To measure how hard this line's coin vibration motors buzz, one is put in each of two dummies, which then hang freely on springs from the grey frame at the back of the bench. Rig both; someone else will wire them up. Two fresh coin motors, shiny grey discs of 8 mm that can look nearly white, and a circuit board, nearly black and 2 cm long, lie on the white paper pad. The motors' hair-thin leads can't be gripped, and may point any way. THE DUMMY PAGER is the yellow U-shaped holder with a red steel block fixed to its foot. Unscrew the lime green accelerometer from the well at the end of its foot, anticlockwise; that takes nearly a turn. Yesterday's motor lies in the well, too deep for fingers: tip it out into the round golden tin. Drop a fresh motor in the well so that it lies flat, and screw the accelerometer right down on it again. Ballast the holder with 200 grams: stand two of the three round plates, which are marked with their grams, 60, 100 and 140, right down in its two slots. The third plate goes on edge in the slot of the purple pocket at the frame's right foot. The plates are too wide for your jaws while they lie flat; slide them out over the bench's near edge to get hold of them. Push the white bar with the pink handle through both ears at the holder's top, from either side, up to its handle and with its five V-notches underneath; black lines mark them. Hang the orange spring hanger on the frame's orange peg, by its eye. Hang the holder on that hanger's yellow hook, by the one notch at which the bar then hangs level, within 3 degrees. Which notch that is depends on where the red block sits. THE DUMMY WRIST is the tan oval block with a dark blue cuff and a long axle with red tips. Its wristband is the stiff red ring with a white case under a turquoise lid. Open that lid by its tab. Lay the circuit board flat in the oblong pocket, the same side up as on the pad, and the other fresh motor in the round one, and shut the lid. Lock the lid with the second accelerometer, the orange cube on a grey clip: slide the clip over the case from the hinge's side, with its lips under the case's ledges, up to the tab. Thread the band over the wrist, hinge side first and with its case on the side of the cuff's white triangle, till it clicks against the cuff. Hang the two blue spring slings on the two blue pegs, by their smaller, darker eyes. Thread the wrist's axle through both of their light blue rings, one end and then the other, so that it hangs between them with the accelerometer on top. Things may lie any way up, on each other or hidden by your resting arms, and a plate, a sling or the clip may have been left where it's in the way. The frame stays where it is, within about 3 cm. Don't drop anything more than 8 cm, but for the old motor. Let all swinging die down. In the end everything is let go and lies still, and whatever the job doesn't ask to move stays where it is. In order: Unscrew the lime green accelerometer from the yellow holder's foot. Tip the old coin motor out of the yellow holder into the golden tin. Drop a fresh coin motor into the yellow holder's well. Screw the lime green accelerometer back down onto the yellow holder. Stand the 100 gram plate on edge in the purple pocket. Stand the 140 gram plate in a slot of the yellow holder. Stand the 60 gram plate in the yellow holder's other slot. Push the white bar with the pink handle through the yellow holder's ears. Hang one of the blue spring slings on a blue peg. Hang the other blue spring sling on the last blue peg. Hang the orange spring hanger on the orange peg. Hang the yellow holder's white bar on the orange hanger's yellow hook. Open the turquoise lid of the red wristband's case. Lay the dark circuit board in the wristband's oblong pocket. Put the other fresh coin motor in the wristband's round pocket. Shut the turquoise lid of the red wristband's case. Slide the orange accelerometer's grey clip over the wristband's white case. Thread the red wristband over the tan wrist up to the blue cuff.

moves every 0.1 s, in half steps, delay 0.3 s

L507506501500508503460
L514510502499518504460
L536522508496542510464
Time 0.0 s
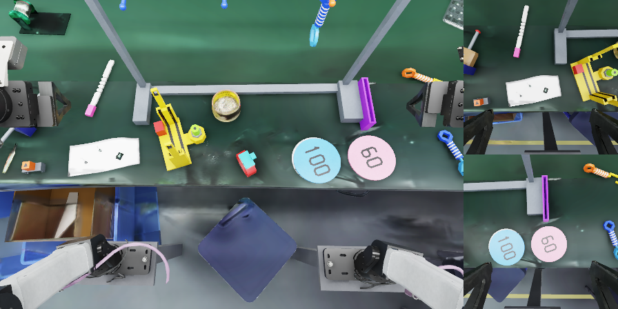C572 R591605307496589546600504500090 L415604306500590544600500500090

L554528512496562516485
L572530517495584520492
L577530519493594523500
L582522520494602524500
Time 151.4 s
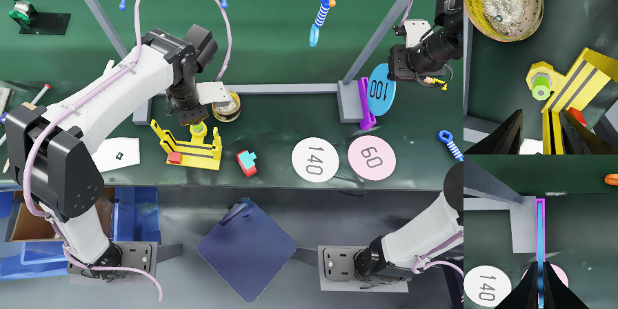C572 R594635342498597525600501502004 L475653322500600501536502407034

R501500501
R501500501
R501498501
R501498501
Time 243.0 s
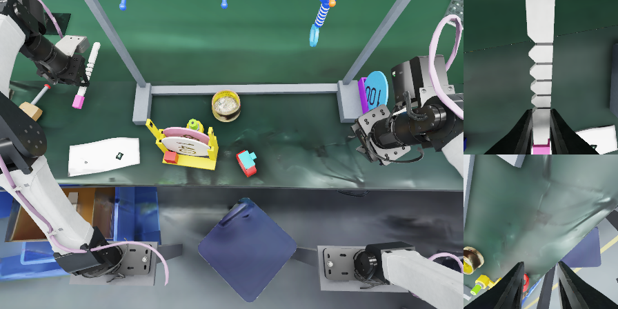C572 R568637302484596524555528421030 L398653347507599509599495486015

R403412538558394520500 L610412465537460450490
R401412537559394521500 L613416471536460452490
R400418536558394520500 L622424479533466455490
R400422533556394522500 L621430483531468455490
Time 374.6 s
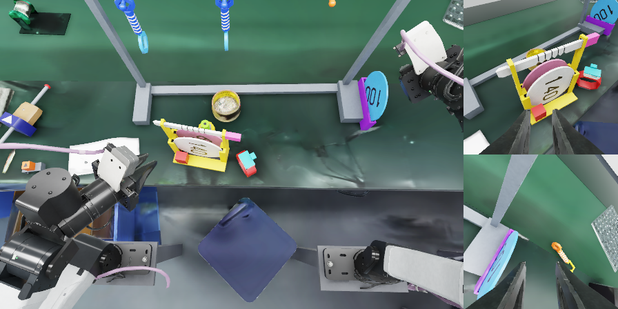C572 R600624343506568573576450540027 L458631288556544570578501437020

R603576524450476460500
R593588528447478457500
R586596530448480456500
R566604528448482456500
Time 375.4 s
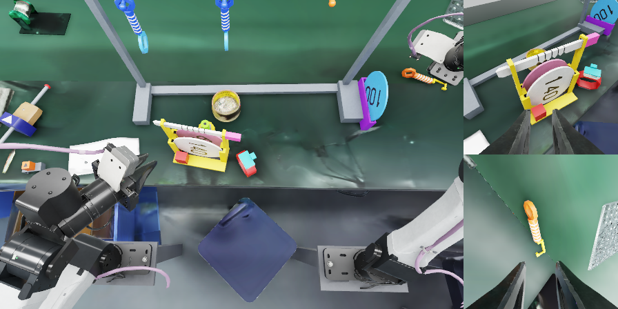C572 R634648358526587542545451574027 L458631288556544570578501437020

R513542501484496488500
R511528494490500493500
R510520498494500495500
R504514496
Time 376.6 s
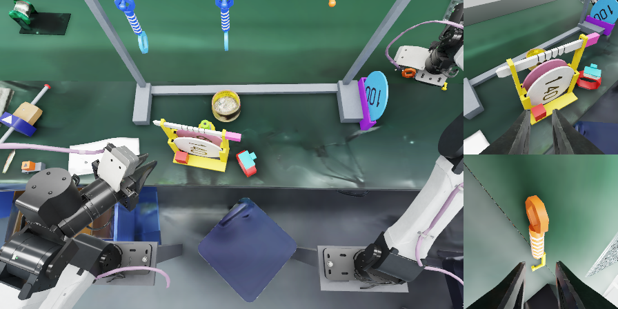C572 R639664364537588530533457584027 L458631288556544570578501437020

R497508492
R497506494
R498504496
R499504499
hold
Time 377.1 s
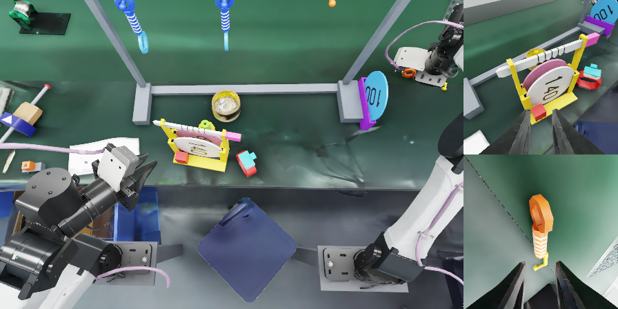C572 R639664363537588529533458585027 L458631288556544570578501437020

hold
hold
hold
hold
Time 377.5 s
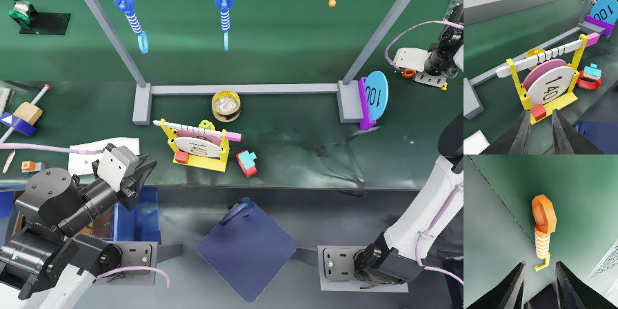C572 R639665363537589528533459585027 L458631288556544570578501437020

R503500503500502497500
R506502505
R510506509498504496500
R513504512501506496500
R515504514501504496500
R513504509
R512502511
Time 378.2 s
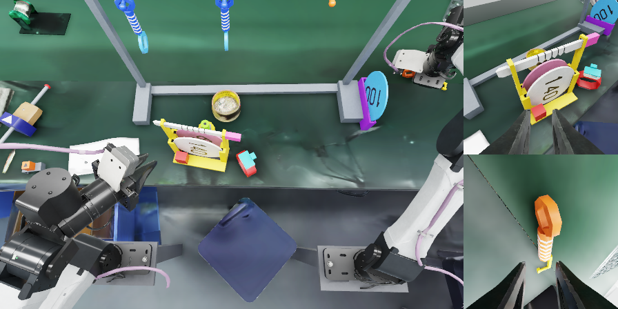C572 R640667363538589526534460585027 L458631288556544570578501437020

R512504511
R512500514
R513500515506502497500
R515500514507502498500
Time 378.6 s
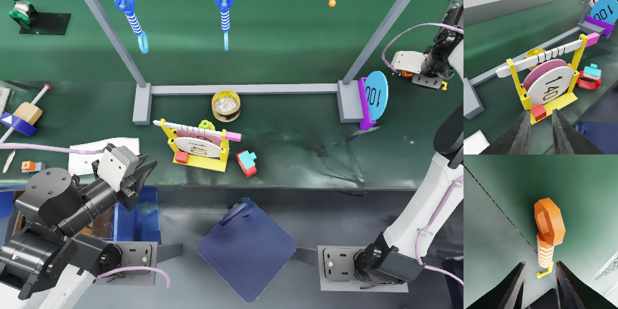C572 R641670364539589525534461586027 L458631288556544570578501437020

R515500514507502498500
R518500513507502498500
R518502513507502498500
R518502516507502498500
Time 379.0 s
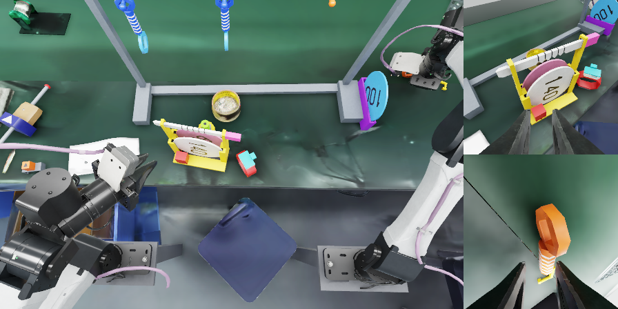C572 R641672364539589525534462586027 L458631288556544570578501437020

R516502515
R515502514
R513500512
R512496511
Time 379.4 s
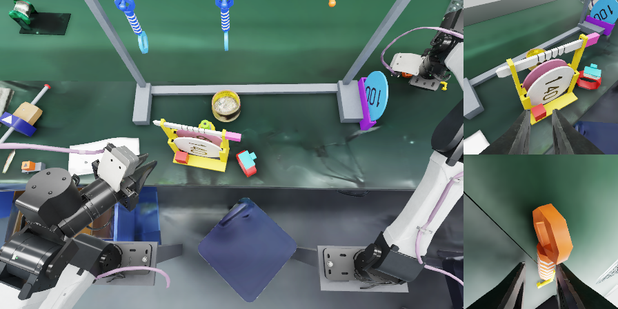C572 R642673365539589525534461585027 L458631288556544570578501437020

R510494512
R510494509
R510494509
R509494508
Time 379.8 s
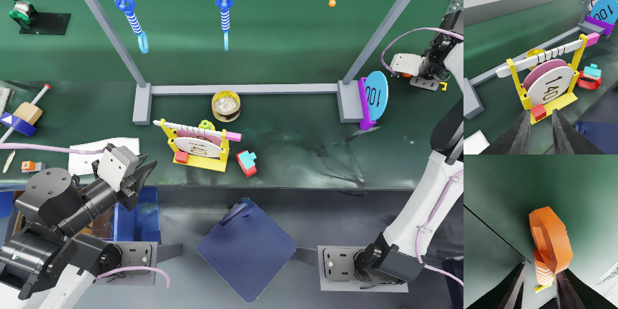C572 R643674366539589525534461585027 L458631288556544570578501437020

R509496508
R506496508
R505496507
R500496506
R499496504
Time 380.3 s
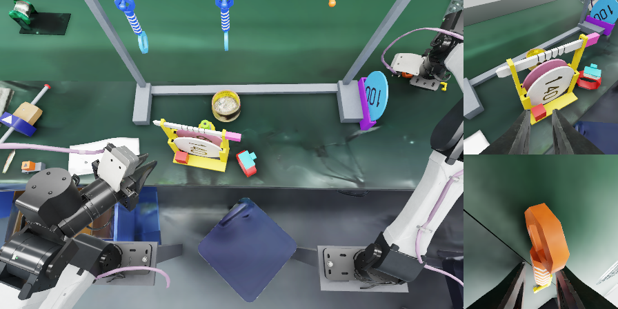C572 R644674366540588526535460585027 L458631288556544570578501437020

hold
hold
hold
R500500500500500500473
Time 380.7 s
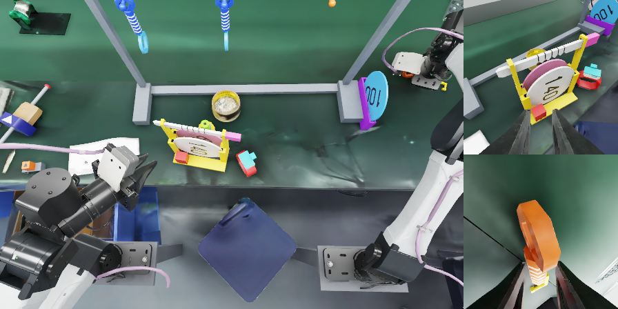C572 R644674367540588526535459584027 L458631288556544570578501437020

R500500500500500500473
R500498500500500500484
R500500500500500500484
R500500500499500499484
hold
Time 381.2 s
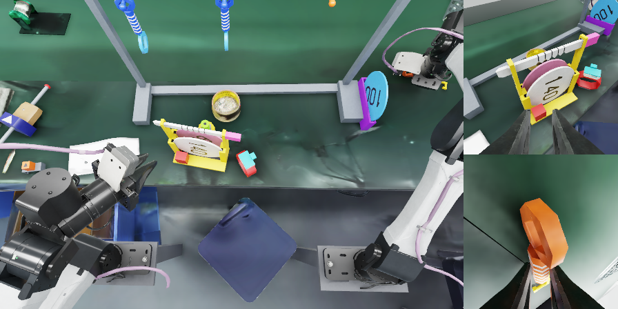C572 R644674367540588527535459584016 L458631288556544570578501437020

hold
hold
hold
hold
hold
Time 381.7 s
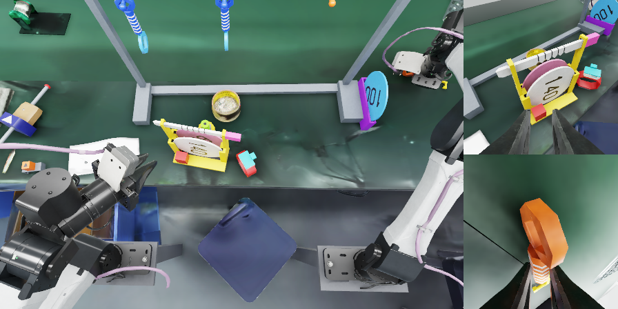C572 R644674367540588527534458584016 L458631288556544570578501437020

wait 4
R500488500
R501476501503500500490
R503456503504500498490
R503440503507500498490
R499414501508500497490
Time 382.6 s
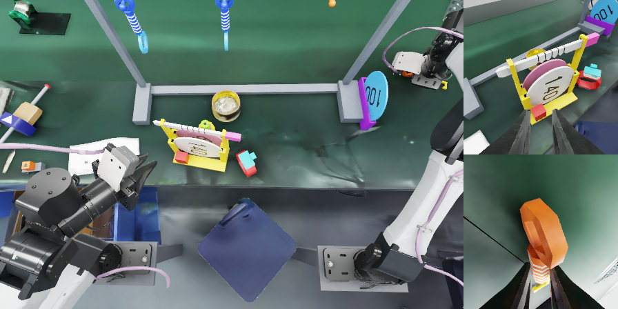C572 R644673367540588526534459584016 L458631288556544570578501437020

R497394500510500498490
R477376484517500505490
R456364471526500510490
R428366451532500518490
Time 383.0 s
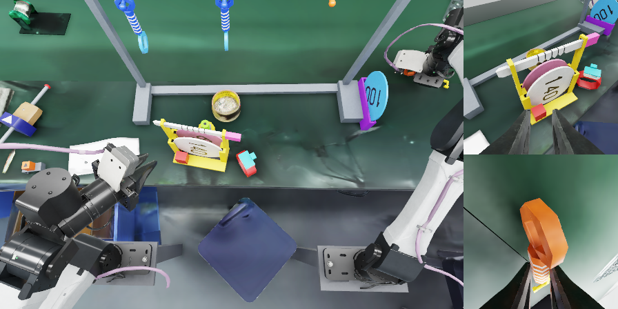C572 R644671366539588525535460585016 L458631288556544570578501437020

R416378447539502525490
R406392452542502531490
R399400459543500534490
R394400465541500538490
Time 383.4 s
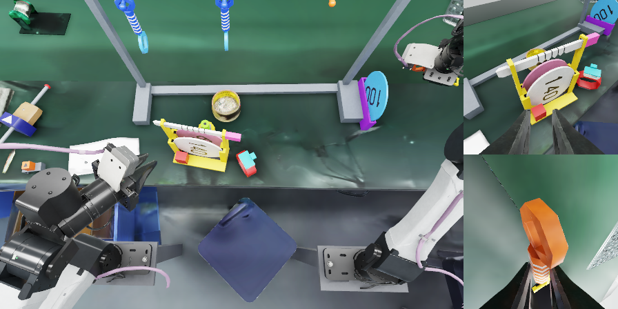C572 R639656359536588530537457583016 L458631288556544570578501437020

R392398467541498541490
R390398467540498545490
R387402464537498545490
R380404466535496548490
